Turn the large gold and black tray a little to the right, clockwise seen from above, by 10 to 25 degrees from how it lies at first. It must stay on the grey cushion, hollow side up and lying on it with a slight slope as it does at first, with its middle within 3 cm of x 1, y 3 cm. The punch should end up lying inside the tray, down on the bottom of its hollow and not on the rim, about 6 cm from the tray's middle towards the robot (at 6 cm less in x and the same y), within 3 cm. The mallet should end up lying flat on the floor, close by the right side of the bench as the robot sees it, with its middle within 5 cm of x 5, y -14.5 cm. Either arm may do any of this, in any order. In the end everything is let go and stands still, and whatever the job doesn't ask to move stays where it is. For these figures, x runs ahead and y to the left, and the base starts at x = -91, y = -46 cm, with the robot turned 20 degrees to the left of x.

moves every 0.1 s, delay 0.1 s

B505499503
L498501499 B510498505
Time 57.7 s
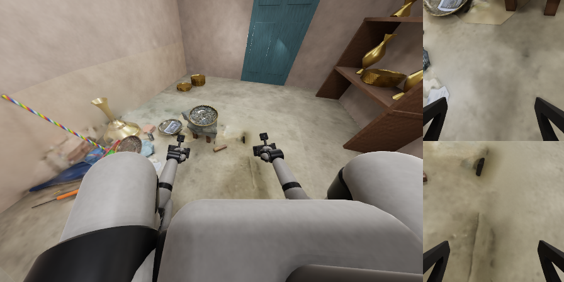C546 R587655384516565574597477500089e574602267 L446658384488568572597523494089e453602269

L498501498 B514496506
L499501499 B517495507
B518495508
B519495508
B519495508
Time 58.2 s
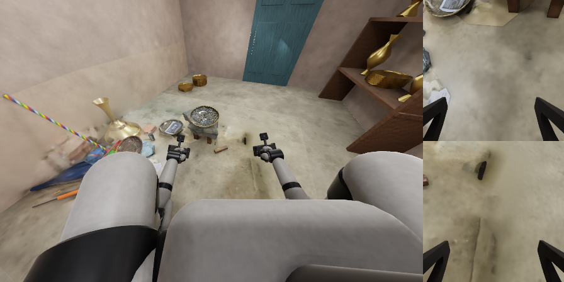C546 R591660383515565575597477501089e580607265 L450663381487568572597523495089e459607266

B519494508
B518494508
B518494508
B518494508
B518495508
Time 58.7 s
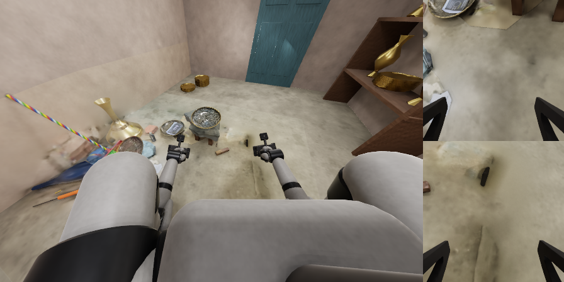C546 R588658385514565575597477502089e577605267 L446661382487568572597523496089e456605267

B519495508
B519495508
B519494508
B518494508
B518494508
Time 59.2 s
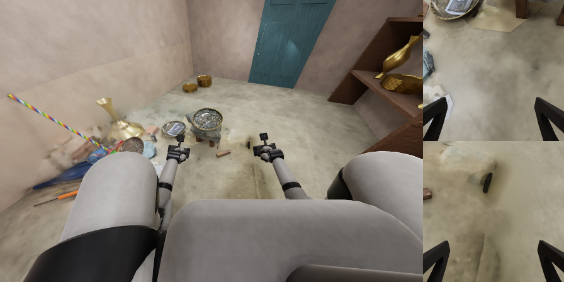C547 R588657385514565575597477502089e577604268 L446660382487568572597523496089e456604267

B518494509
B518495508
B519495508
B519495508
B519494508
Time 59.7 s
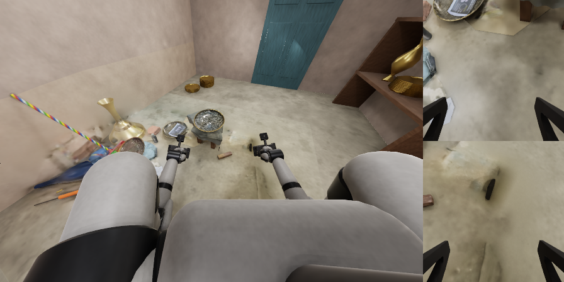C547 R587660387513565575597477502089e577607269 L446663383486568572597523497089e457608267

B518494508
B518494508
B518494508
B518495508
B519495508
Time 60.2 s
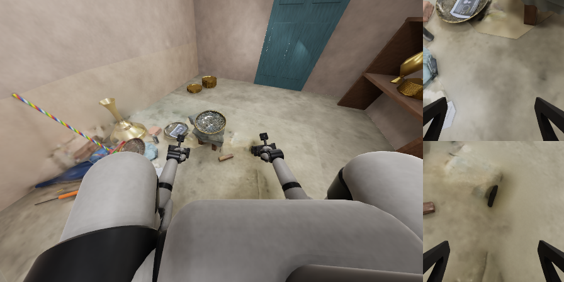C546 R587656386515565575597477501089e575603269 L446659385488568572597523495089e454603269

B519495508
B518494509
B518494508
B518494508
B518494508
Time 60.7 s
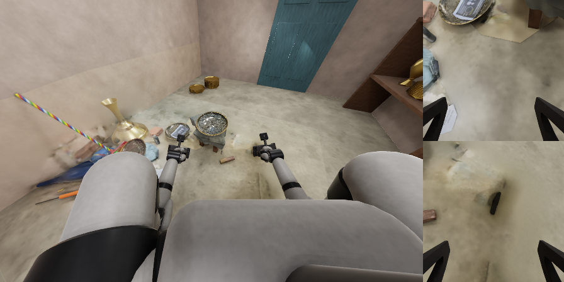C547 R586655384514565575597477502089e575602266 L445658381487568572597523496089e454602266

B519495508
B519495508
B518495508
B518494508
B518494508
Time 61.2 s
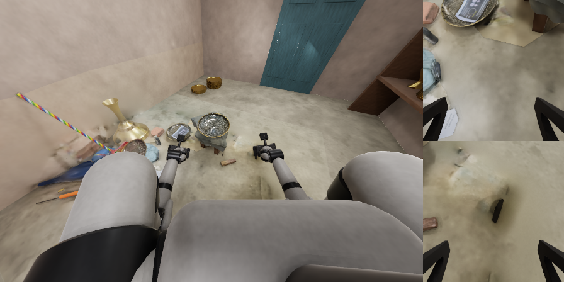C546 R587660385515565575597477501089e575607267 L445663383488568572597523495089e454607268

B518494508
B519494508
B519494508
B518494508
B518495508
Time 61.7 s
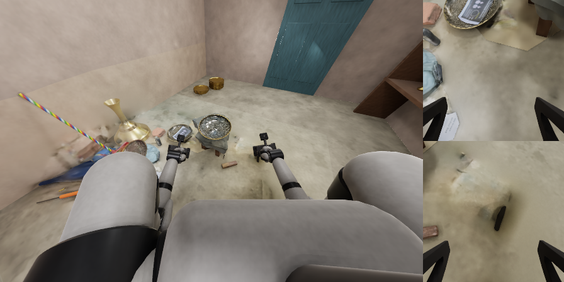C546 R586657389514565575597477502089e576604272 L445660387487568572597523496089e455604271

B518495508
B518495508
B519494509
B518494508
B518494508
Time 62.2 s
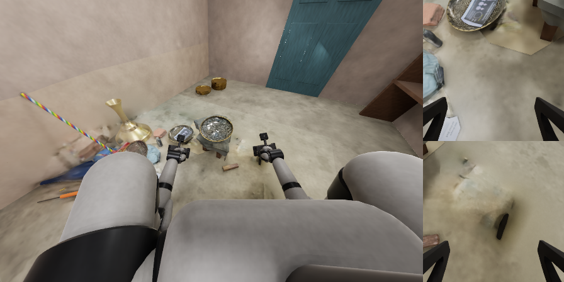C546 R589657384514565575597477501089e578604266 L447660382487568572597523496089e457604266

B518494508
B518494508
B519494508
B519495508
B519495509
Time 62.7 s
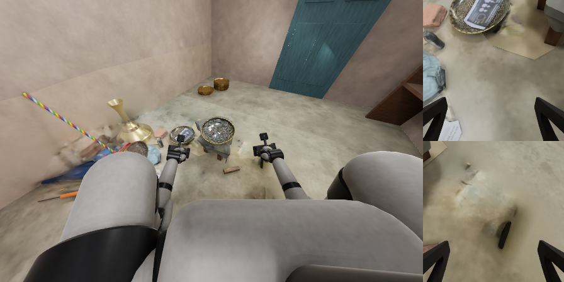C545 R589651389515565575597477501089e577598272 L447654388488568572597523495089e456598273

B518495508
B518494508
B518494508
B518494508
B518494508
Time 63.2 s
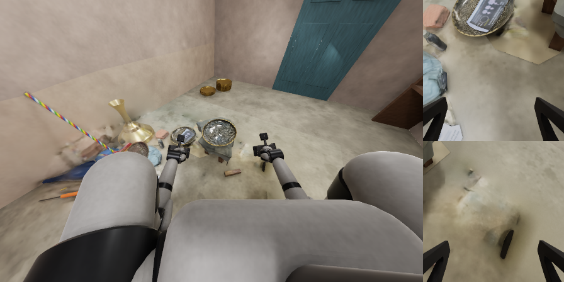C546 R586658386515565575597477500089e574605269 L444661386488568572597523495089e453605270

B518495508
B518495508
B518494508
B518494508
B519494508
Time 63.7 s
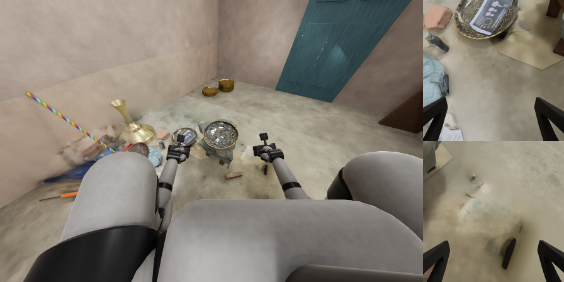C546 R585656386514565575597477501089e574603268 L444658384487568572597523496089e453603268

B519494508
B519495508
B518495508
B518495508
B518495508
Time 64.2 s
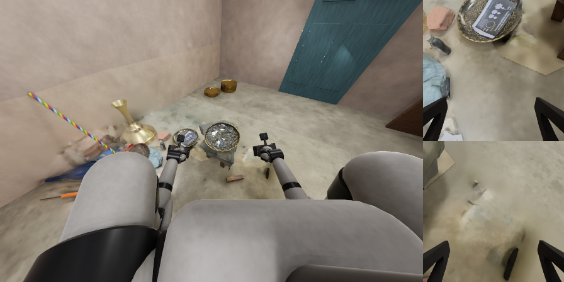C546 R585658383514565575597477502089e574605266 L444661381487568572597523496089e453605265

B518495508
B518495508
B518495508
B518495508
B519495508
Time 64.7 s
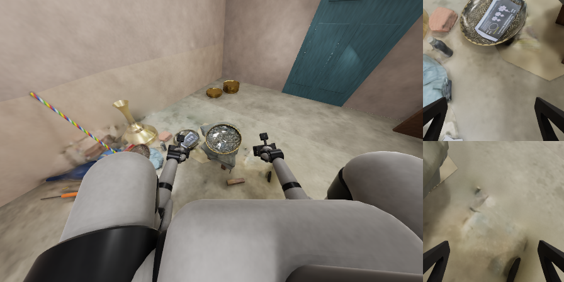C546 R586656382516565574597477500089e573603264 L445659382488568572597523494089e452604266

B519495508
B519495508
B514497506
B509498504
hold
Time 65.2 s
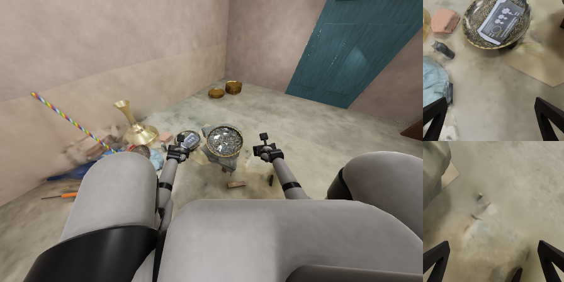C546 R586656382515565575597477500089e574603264 L445659381488568572597523495089e453603265

hold
hold
hold
R493497502498500506460
R485495505496499512460
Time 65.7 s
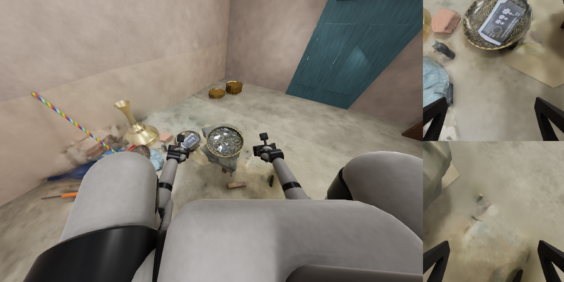C546 R586656381514566574598478500082e574603264 L445659381488568572597523495089e453603265

R477491509495499520472
R475486513495499524492
R475485512494499525500
R475488510494498525500
R475490509494498525500
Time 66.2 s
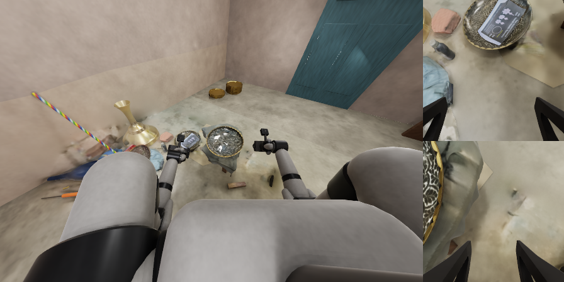C546 R576653384488574567599515502045e572600271 L445659381488568572597523495089e453603265

R475490509493499525500
R477489509495499522500
R479487509497499519500
R482491507497499514500
R484492506498499511500
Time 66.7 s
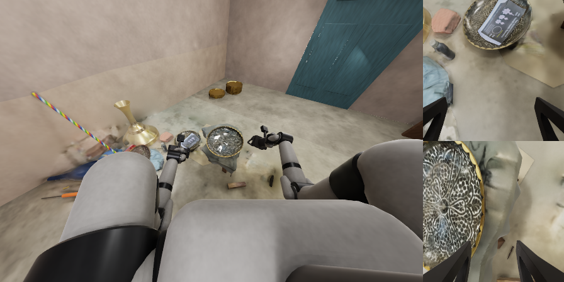C546 R566650387460570559587550500045e571595280 L445659381488568572597523495089e453603265

R488493504499499507500
R495496502
R498498501
R498499500
R498498501
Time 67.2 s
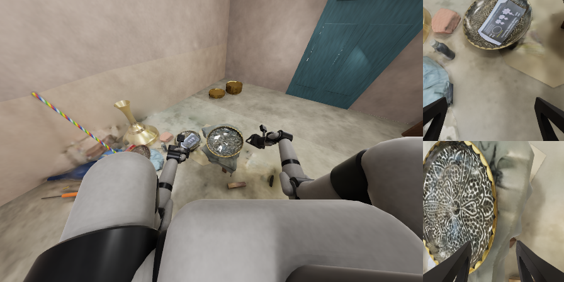C546 R563648389455568558583556500045e570593282 L445659381488568572597523495089e453603265

R498498501
R498498501
R498499500
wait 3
R496509508501500501489
R492518517502500501489
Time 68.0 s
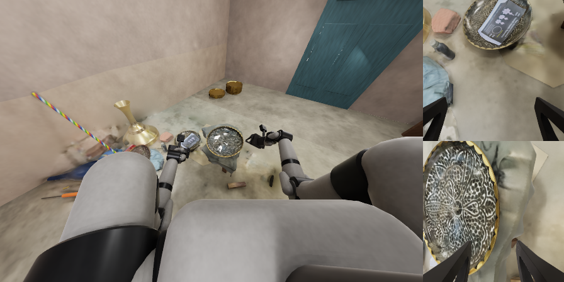C546 R562649389453567558582557500042e570592284 L445659381488568572597523495089e453603265

R489522522503500500494
R485518524504500500500
R486511521
R488504519
R494505517e495502516
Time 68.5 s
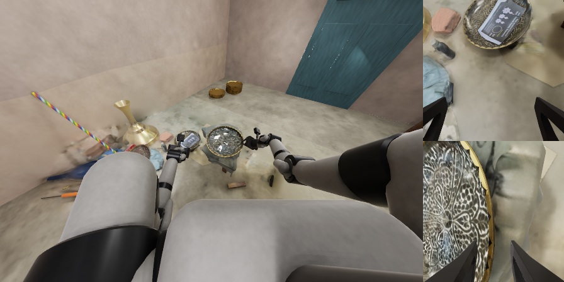C546 R556658397452564560581559501033e566581296 L445657381488568572597523495089e453604265

R495511510 L498506498
R498509505500499499466 L498505497
R501507502500500499466 L501497500
R501502502501500499482e501507499 L501495501
R502500503501500498493e502508497 L500494501
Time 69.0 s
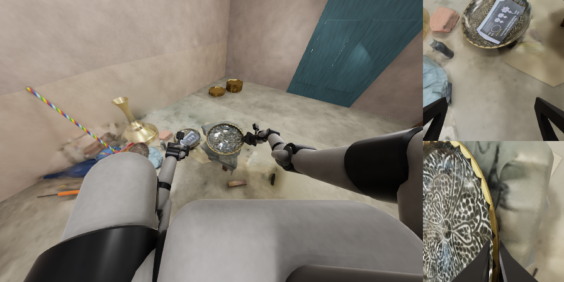C546 R556653405451564560580560502008e568574305 L448653384487568572597523495089e455603268

R503501502501500498493 L500497500
R504503500500500498493e504505498
R504503500e505505498
R502503500e505505498
R503504499
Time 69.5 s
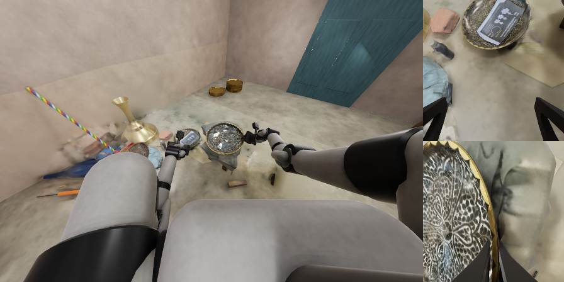C546 R556653406451563560581559503008e568574305 L448651384488568572597523495089e455603267

R502502500
hold
hold
R501501497500503501493
R501501494500506501493
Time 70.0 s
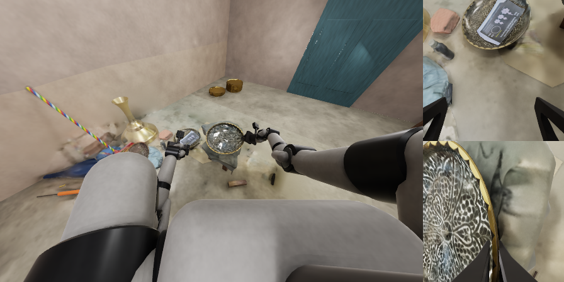C546 R556652407452563560581559503008e568576303 L448651384487568572597523495089e455603267

R500503490500510502493
R498503489500512503493
R495504489501513503493
R494503491501514504493
R494502492501514504493
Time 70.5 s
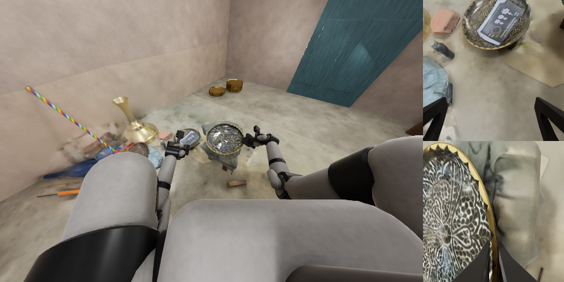C546 R556653401462563568579560489008e564593290 L448651384487568572597523495089e455603267

R495500494501513503493
R497500495501511503493
R499499497502510502493
R501499500502506501493
R502498502501503501493
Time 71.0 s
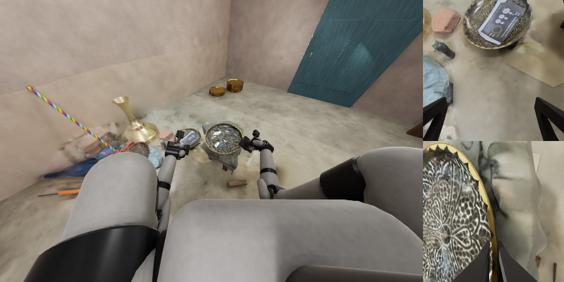C546 R553654397471561574574563476008e555600283 L448651384487568572597523495089e455603267

R502497503
R502497503
R502497503
R503497503
R503497503
R502498503
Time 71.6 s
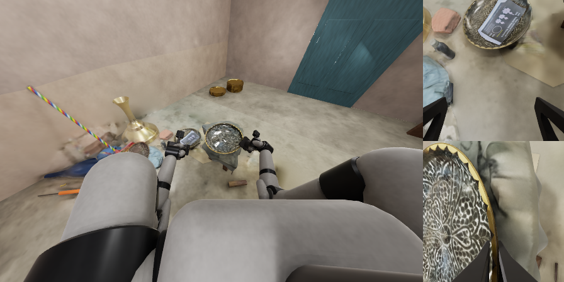C546 R553654397472561574573564475008e554600282 L448651384487568572597523495089e455603267

R502498502
R501498502
R500499502
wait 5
R499500501500500500529
R499500501500500500529
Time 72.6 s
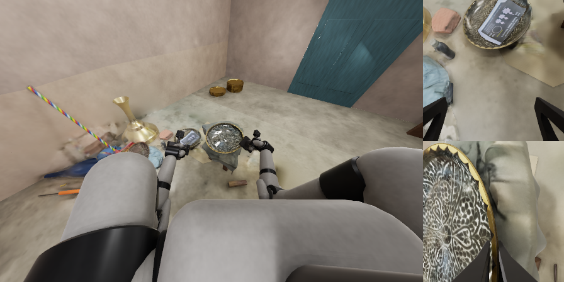C546 R554654398473561575573564475011e554600283 L448651384487568572597523495089e455603267

R497502499500499501522
R495507495
R496508495
R498506496
R498506496
R503495484499499500536
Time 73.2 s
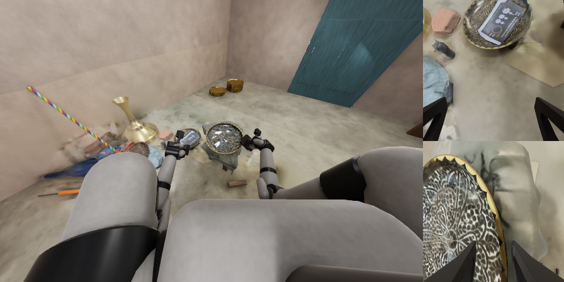C546 R555652399474560576573564475035e554600282 L448651384487568572597523495089e455603267

R508482472500499500536
R514492459504491495522
R515511448507481490500
R515530446506476488500
R515535454506475488500
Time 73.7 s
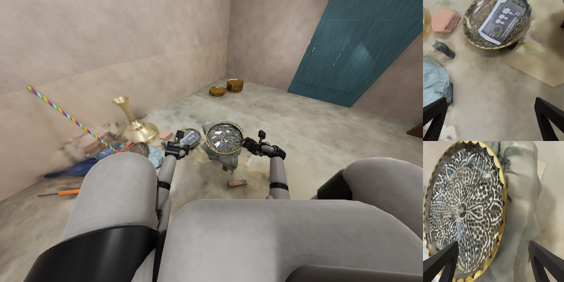C546 R557647383463555575579561495071e562607267 L448651384487568572597523495089e455603267

R509528469508474488500
R510524477508474488500
R508524482508474489500
R509523486508474488500
R507521491508474489500
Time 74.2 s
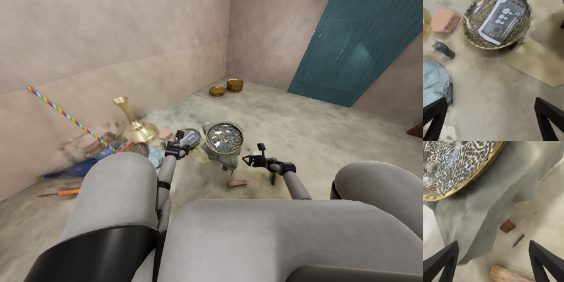C546 R559662367440554559580544540071e584604257 L448651384487568572597523495089e455603267

R505519493508474489500
R505521495507474489500
R504522496507473490500
R504523496507473491500
R501523498508474491500
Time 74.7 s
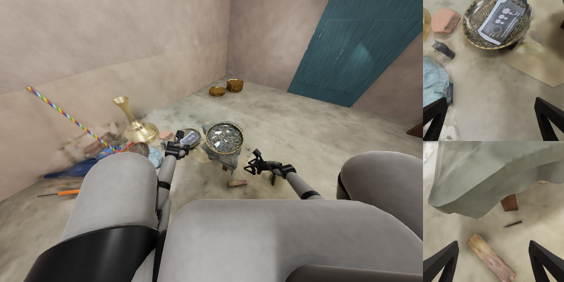C546 R561675361428560534557525578071e590597267 L448651384487568572597523495089e455603267

R500522502508477492500
R494512502505484496500
R491511502505484496500
R490508503505486498500
R490520495504484495500e481523510 L499504500
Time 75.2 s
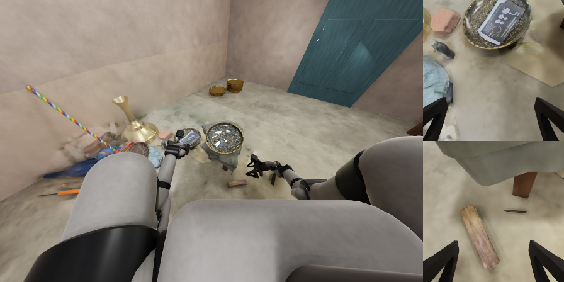C546 R562684359427567515530511595071e581592285 L448649384488568572597523495089e455604267

R495519496503487497500e486527506 L498505499
R491527491503484496500
R493522496503487499500
R500525495503486498500
R503526493505484495500
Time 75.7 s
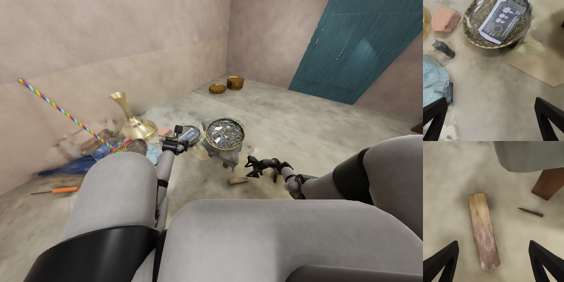C546 R558684354429571502507504600071e575594287 L446643383487568572597523495089e451605267

R503520496503487497500 L501498500
R504517496501490498500 L501498499
R506515497503491497500 L501497499
R505510498502494497500 L501495499
R504506499501497498500 L501494500
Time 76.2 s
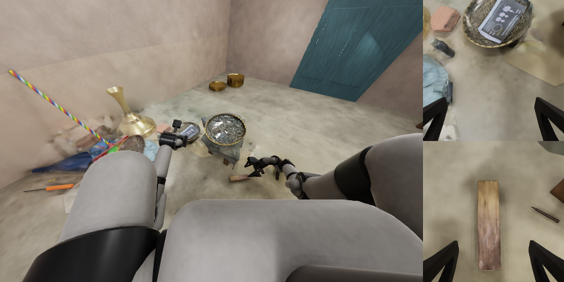C546 R558679354432573492488500599071e577590290 L446631384487568572597523496089e450601269

R504503499 L501494499
R504501500 L500495499
R504501500 L500497500
R503500500
R503500501
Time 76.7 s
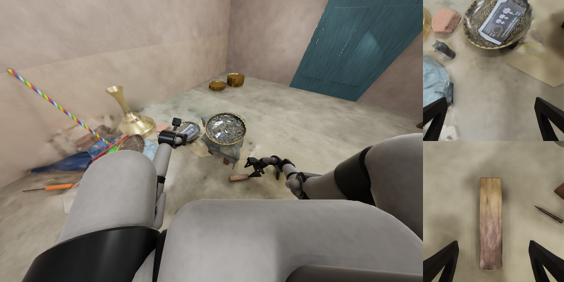C546 R558679353433574491486499599071e577590290 L446628384487568572597523496089e450601269

hold
hold
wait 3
R495513498499500500493
R490525496499500500493
R486534494 L500502501
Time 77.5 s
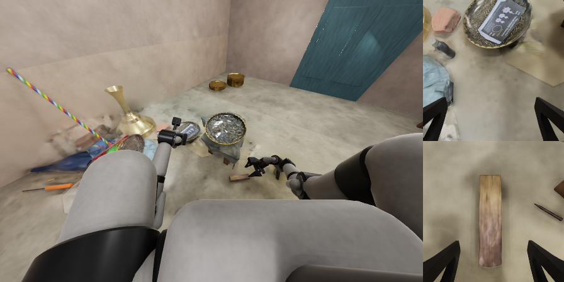C546 R559680353434575491486499599066e577590290 L446627384487568572597523496089e450601270

R482535496499500501500 L500505500
R483533495 L500503500
R487528497 L500500500
R490522498
R491518499 L500497500
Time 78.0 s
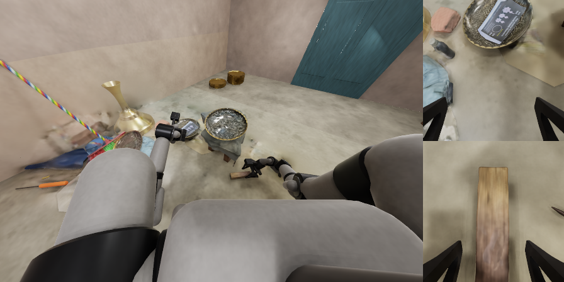C545 R555680351434574490485500599064e576589288 L447617383487568572597523495089e449597271

R493512499500501500460 L500496500
R495507500500501500460 L500496500
R497504499499501500460e500500501 L501498499
R498503499499501500465e500497504
R502505498499502500465
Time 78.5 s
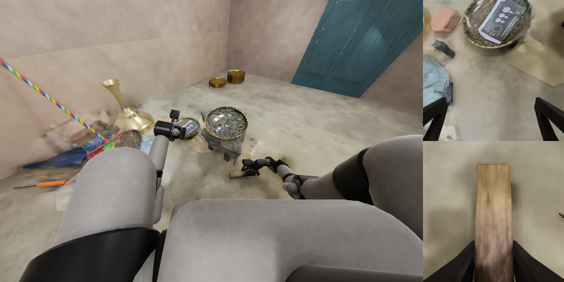C546 R555683347434574489484500599036e579592284 L450617380487568572597523495089e452599268

R502503500500502500465e496502501
R498503499
R497503498e495501502
R499503499e495501502
R499502499e494501502
